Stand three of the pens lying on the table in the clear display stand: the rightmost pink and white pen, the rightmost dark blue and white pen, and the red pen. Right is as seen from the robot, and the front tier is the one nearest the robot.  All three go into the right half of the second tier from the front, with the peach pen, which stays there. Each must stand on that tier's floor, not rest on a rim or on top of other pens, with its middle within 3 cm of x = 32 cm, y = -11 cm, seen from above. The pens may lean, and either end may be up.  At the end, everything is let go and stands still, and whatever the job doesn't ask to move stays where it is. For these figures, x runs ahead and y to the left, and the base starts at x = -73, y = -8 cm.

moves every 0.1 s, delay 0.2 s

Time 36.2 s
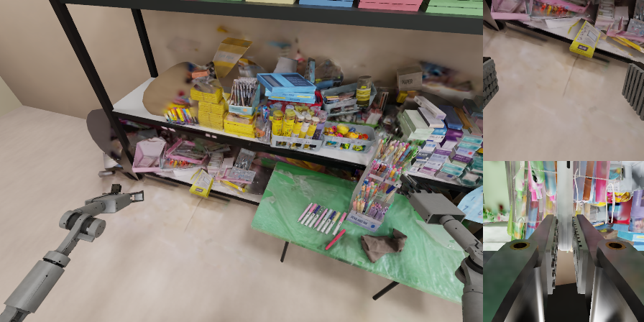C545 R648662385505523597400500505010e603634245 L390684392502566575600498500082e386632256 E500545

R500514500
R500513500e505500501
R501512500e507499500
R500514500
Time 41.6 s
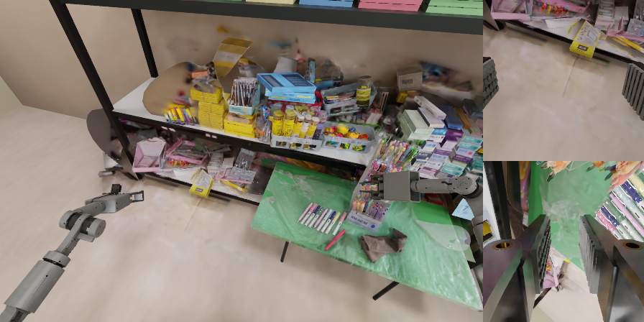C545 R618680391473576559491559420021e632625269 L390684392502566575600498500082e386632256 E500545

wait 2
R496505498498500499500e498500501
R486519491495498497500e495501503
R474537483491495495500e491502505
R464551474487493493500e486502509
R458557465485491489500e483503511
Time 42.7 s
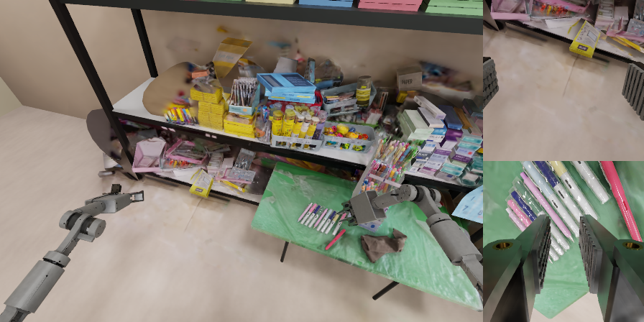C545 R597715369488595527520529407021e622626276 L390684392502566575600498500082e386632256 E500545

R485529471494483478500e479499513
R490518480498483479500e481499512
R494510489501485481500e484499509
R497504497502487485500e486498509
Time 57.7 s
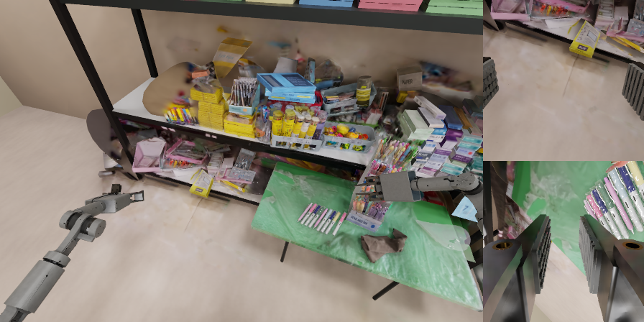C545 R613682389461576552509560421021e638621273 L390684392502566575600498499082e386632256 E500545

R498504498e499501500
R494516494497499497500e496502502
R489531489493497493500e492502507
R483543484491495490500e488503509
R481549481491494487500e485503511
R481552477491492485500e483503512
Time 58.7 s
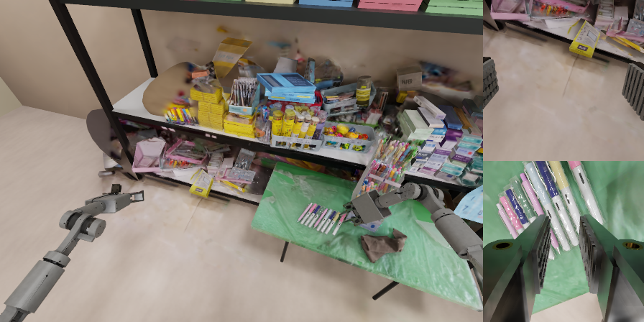C545 R603717374487595528543531415021e628622280 L390684392502566575600498500082e386632256 E500545

R495523492498486480500e480499515
R497515498500486481500e481499513
R497508503502486483500e484499511
R497503506502488486500e487499508
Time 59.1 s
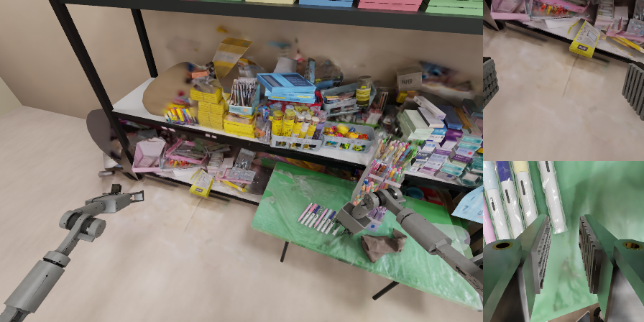C545 R602728369512596524567509426021e620622286 L390684392502566575600498500082e386632256 E500545

R497501506502491490500e490499506
R497500504502495495500e495499503
Re499500501
hold
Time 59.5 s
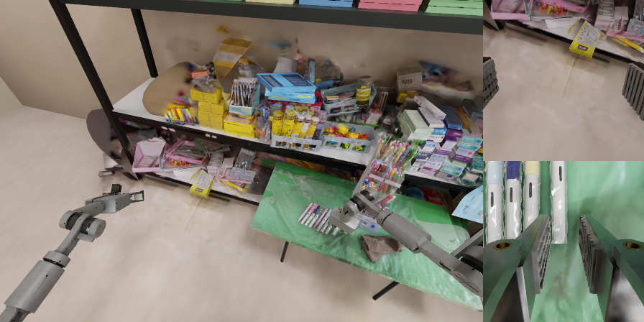C545 R602729371524593529577500436021e615621289 L390684392502566575600498500082e386632256 E500545

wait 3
R499504501
R498508503500499500500
R498508502
R500508500
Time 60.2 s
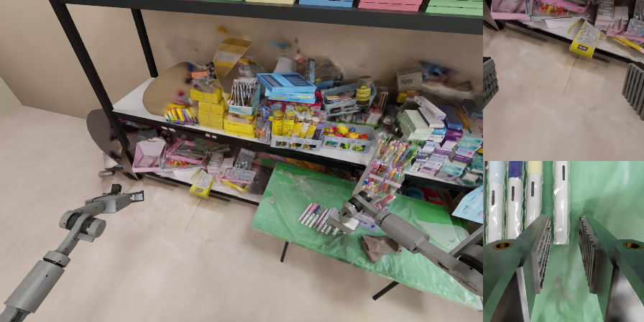C545 R601731372524593529577500437021e614621290 L390684392502566575600498500082e386632256 E500545

R500508500
R500508499
R500507500
R500508500
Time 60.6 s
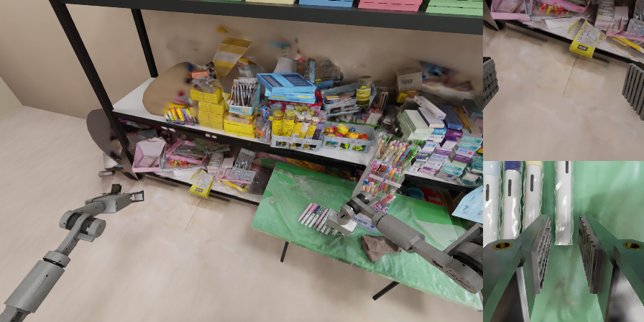C545 R601734372524593529578500437021e611621291 L390684392502566575600498500082e386632256 E500545

R500507500
R499506500
R500504500499500500494
R500502500499500500494
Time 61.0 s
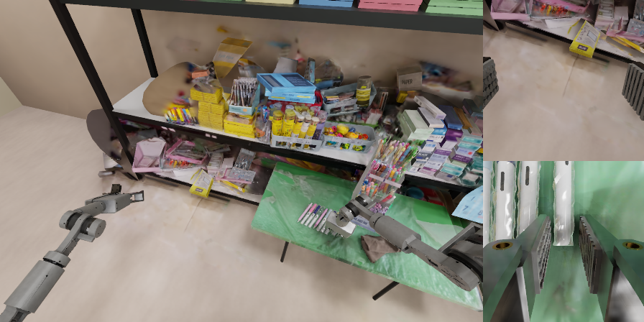C545 R601737372524593529578500437021e610621292 L390684392502566575600498500082e386632256 E500545

R499501500500500500490
R499501500500500500495
R500500500500500500493
R500500500500500500495
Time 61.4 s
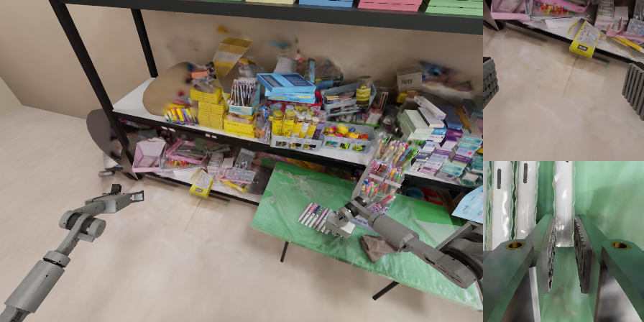C545 R601738372524593528578499437011e609621293 L390684392502566575600498499082e386632256 E500545

hold
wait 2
R500494500
R500489500
R497489498501498500490
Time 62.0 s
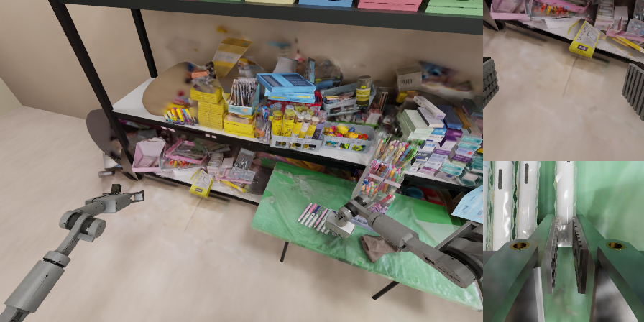C545 R600737372523593528578500437010e609621292 L390684392502566575600498500082e386632256 E500545

R495490495500497500490
R495491494500497500490
R495491494500497500490
R494491493500497500490
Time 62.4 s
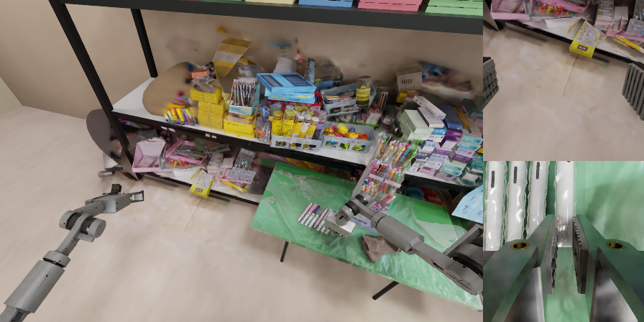C545 R598731371522593530580500440010e613622289 L390684392502566575600498500082e386632256 E500545

R494491494500497499490
R497495498
R500500500
hold
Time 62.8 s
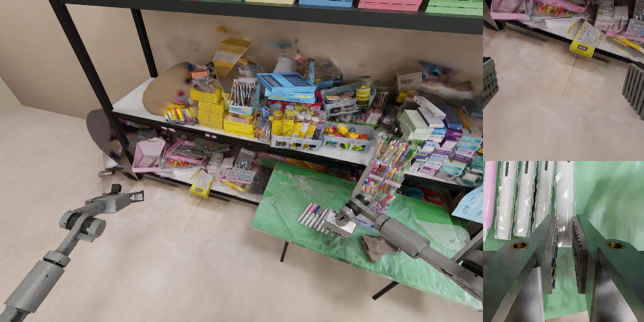C545 R596728369522593530582500443010e615622287 L390684392502566575600498500082e386632256 E500545

hold
hold
R497500499501502502490e501501497
R488499497502508508490e502504492
R479497496503515516490e502506486
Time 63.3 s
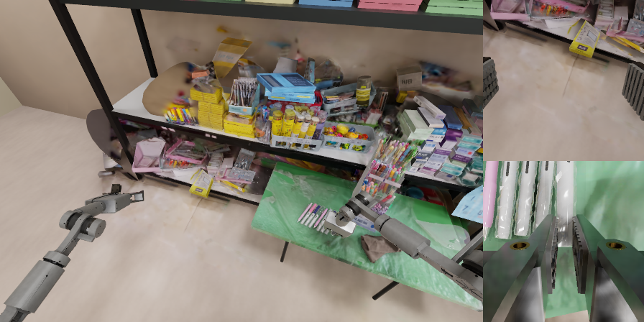C545 R596729368521593531581501442010e615623286 L390684392502566575600498500082e386632256 E500545

R474491497504522522490e503509479
R473484499504529526490e503510473
R476475505506534530490e503511469
R484464511507537533490e505511463
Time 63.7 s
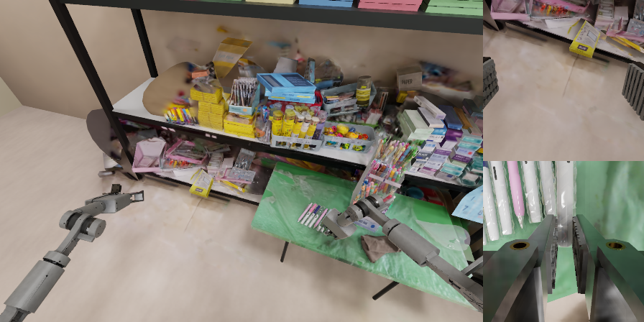C545 R585724368502594533553527419010e617626277 L390684392502566575600498500082e386632256 E500545

R497453515508539534490e505510460
R514443517509540534490e505508457
R529436515509538533490e504506456
R541431512509537532490e504504457
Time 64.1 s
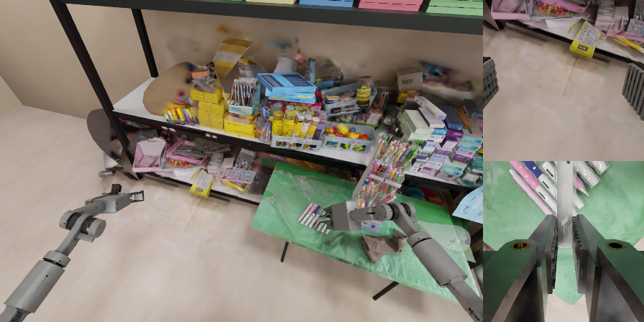C545 R584700376477580555469548418010e619630259 L390684392502566575600498500082e386632256 E500545

R550427507510534529490e504501458
R552429500511529525490e503499460
R550433494511525522490e503498463
R543441490509519519490e502497468
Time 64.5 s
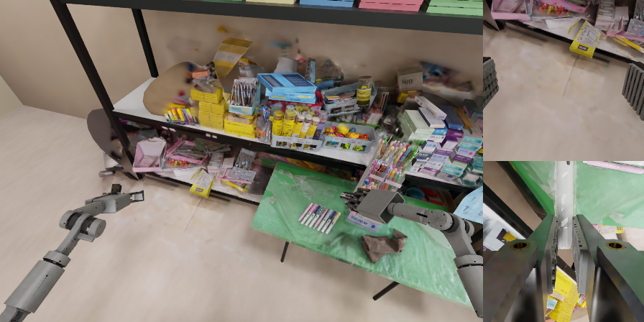C545 R602671379478561576421535449010e620631244 L390684392502566575600498499082e386632256 E500545

R535449489508514514490e502497475
R526464490506511510490e501497480
R514480493504506506490e500498488
R505493497e500499495
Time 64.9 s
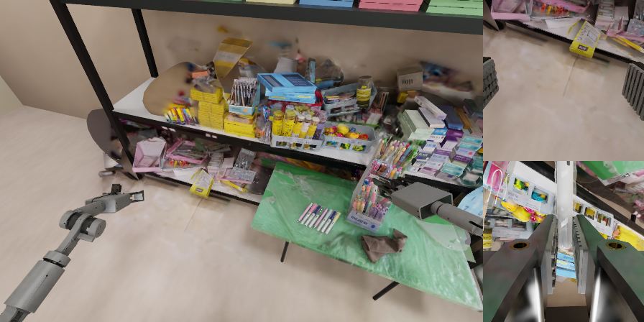C545 R617649375485546587405519474010e621630233 L390684392502566575600498499082e386632256 E500545

hold
hold
hold
hold
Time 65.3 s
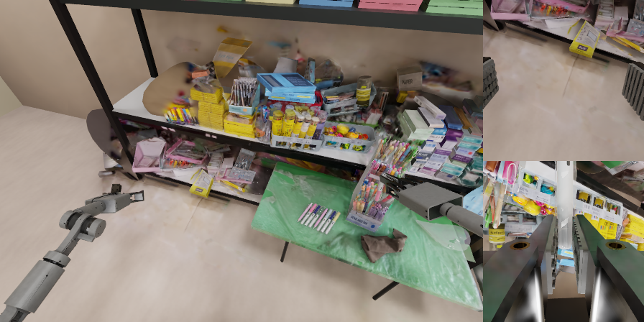C545 R618647375486544588405517476010e619630232 L390684392502566575600498499082e386632256 E500545

R503499505501501501490e498501503
R513497516506503505490e491504508
R528496527511507509490e483507514
R544502529511513511490e478508518
R552509523510517511490e477507519
R549515515507516509490e480505516
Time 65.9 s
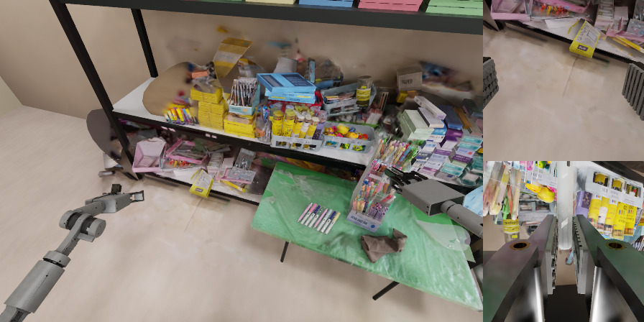C545 R633646385494529596401508492010e614632237 L390684392502566575600498499082e386632256 E500545

R533514506503510506490e488503511
R513507502501504503490e495501504
R502501501
hold
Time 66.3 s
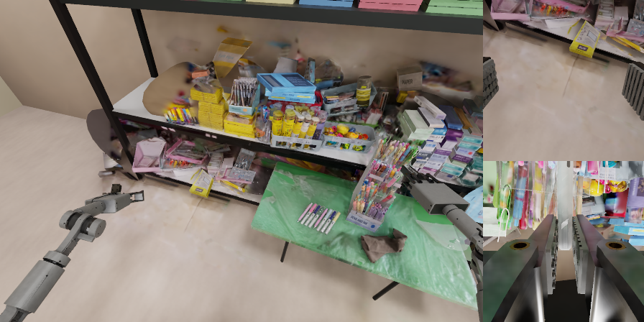C545 R645651387505524597400501505010e609633241 L390684392502566575600498499082e386632256 E500545

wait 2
R497505502
R495511505
R495512506
R495511506e505499501
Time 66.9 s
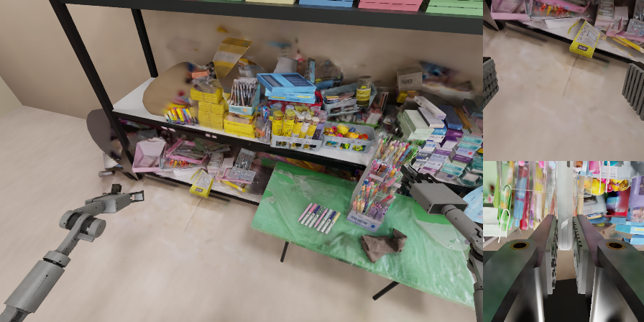C545 R644652388505524597400501505010e609633242 L390684392502566575600498499082e386632256 E500545

R496506504e510498498
R498508501
R500513499
R500513500
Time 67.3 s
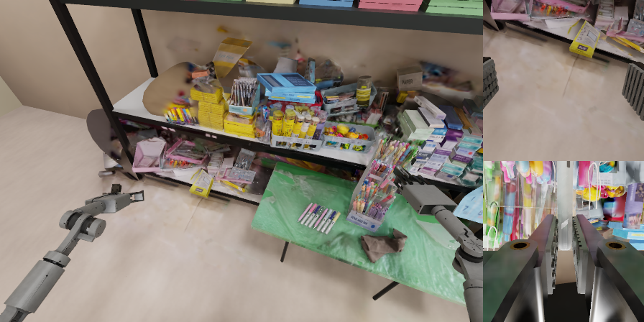C545 R643657390505523597400501505010e609633243 L390684392502566575600498499082e386632256 E500545

R500512500e501500501
R500513500e501500501
R499513500
R500513500
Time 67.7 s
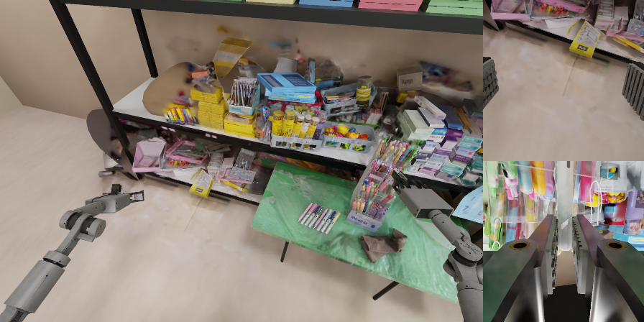C545 R642662390505524597400501504010e608634244 L390684392502566575600498499082e386632256 E500545

R500514500
R501514500
R501511500e502500501
R500510500e502500500
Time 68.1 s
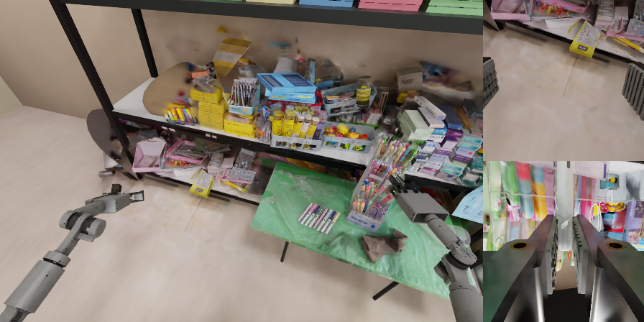C545 R643668390505524597400501505010e606634246 L390684392502566575600498499082e386632256 E500545

R499513499
R501515499
R500510500
R500510500
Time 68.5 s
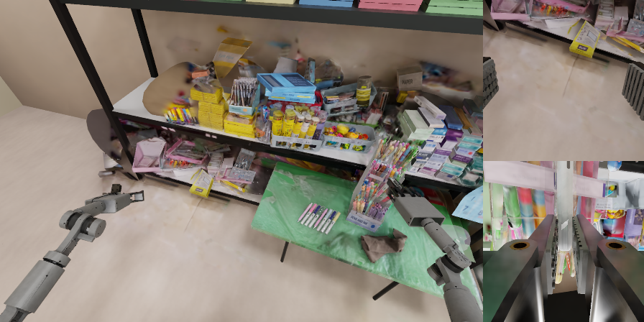C545 R643673390505524597400501505010e604634248 L390684392502566575600498499082e386632256 E500545

R501513500
R501514500e502500504
R500510500e504500502
R499510500
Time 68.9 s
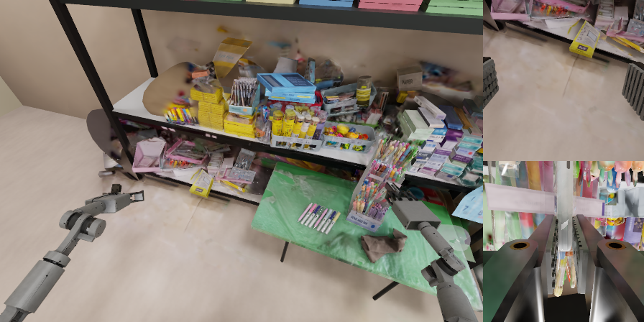C545 R643678390505523597400501505010e603634251 L390684392502566575600498499082e386632256 E500545

R500510500
R500510500
R500509500
R501508500
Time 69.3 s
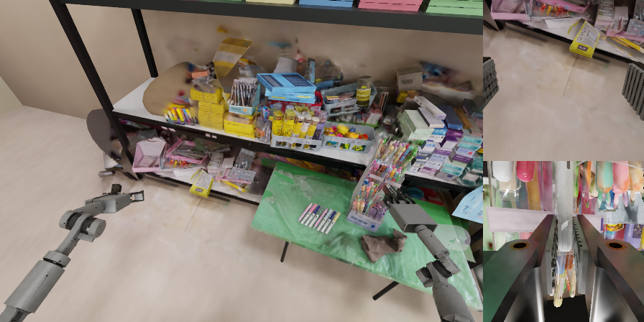C545 R643683390505524597400501505010e602634253 L390684392502566575600498499082e386632256 E500545

R501505500
R500504500e505500499
R500505500e505500499
R498506500
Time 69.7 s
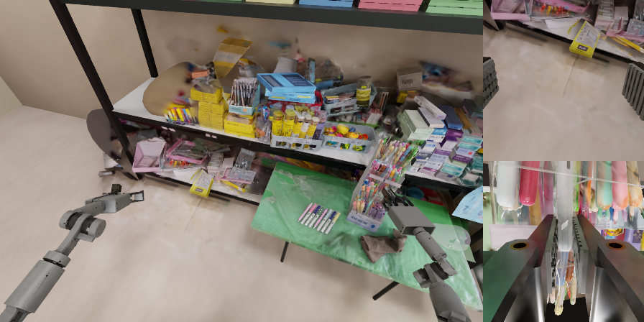C545 R643685390505523597400501505010e602634254 L390684392502566575600498499082e386632256 E500545

R500504500500500500514
R500501500500500500513
R501500500500500500512
R500500500500500500505
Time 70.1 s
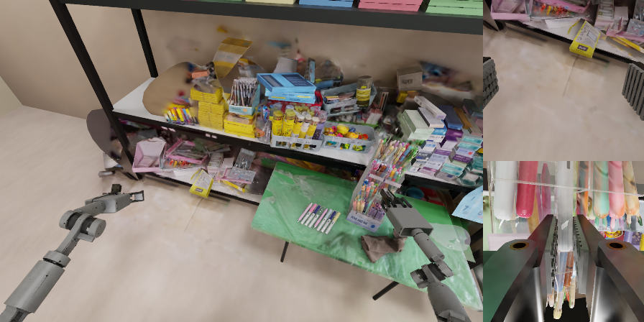C545 R642686390505524597400501505019e603634254 L390684392502566575600498499082e386632256 E500545

R500495498
R500489496e509500484
R500487495e511499481
R500492496
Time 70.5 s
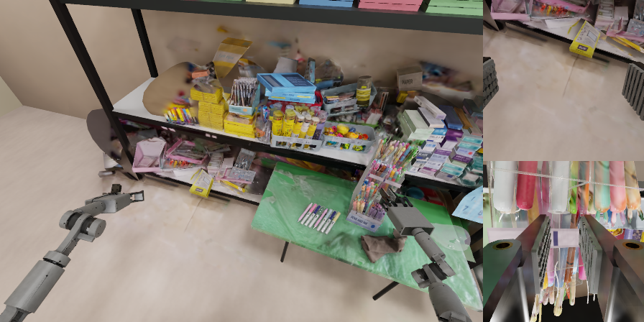C545 R642684389505523597400501505021e604634253 L390684392502566575600498499082e386632256 E500545

R500496498
hold
hold
hold
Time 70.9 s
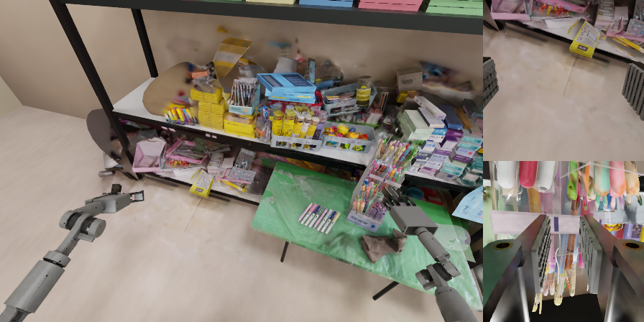C545 R643682388505523597400501505021e606634247 L390684392502566575600498499082e386632256 E500545

R500496489e497500488
R499485463e492499461
R499477444e489496442
R501482453e491494453
R502494478e496497480
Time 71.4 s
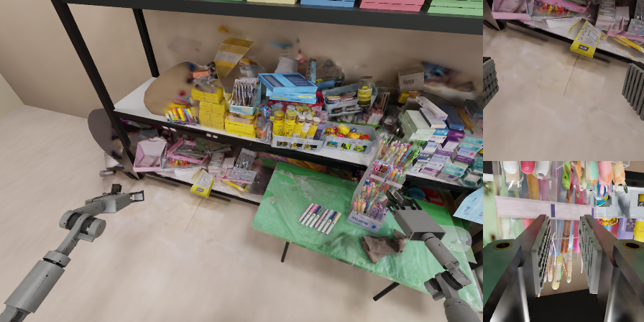C545 R642675375505523597400501505021e604633238 L390684392502566575600498499082e386632256 E500545

R501500495
hold
hold
hold
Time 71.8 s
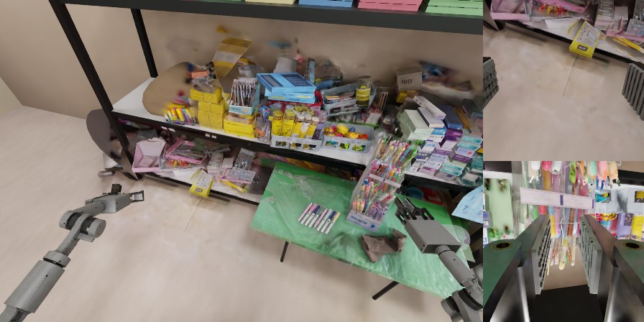C545 R642674369505524597400501505021e602632230 L390684392502566575600498499082e386632256 E500545

hold
hold
hold
hold
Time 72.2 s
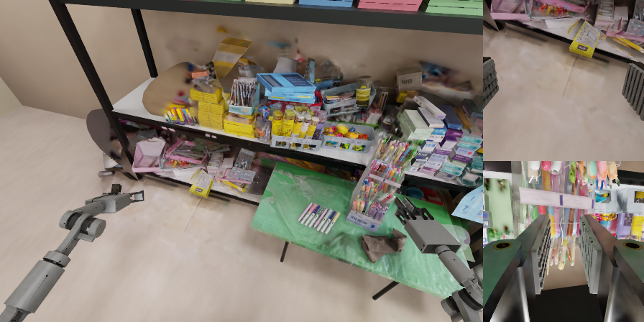C545 R642674369505524597400501505021e602632230 L390684392502566575600498499082e386632256 E500545

hold
hold
hold
hold
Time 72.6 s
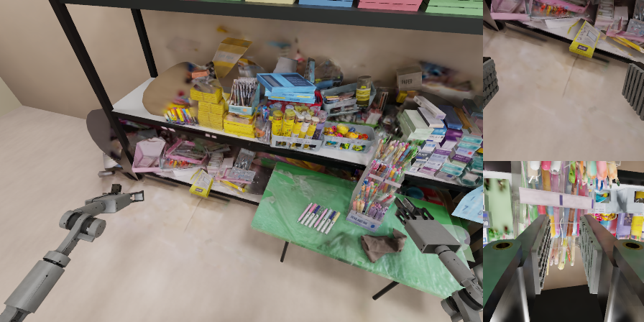C545 R642674369505524597400501505021e602632230 L390684392502566575600498499082e386632256 E500545

hold
hold
hold
hold
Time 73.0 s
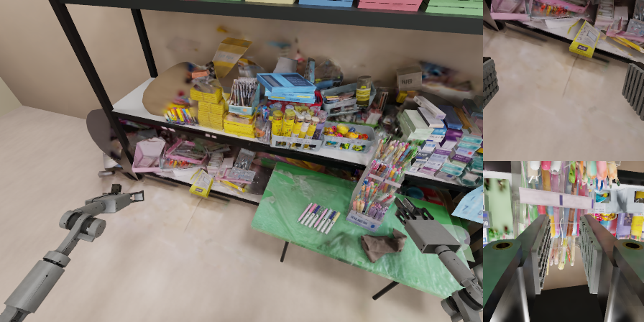C545 R642674369505524597400501505021e602632230 L390684392502566575600498499082e386632256 E500545

done
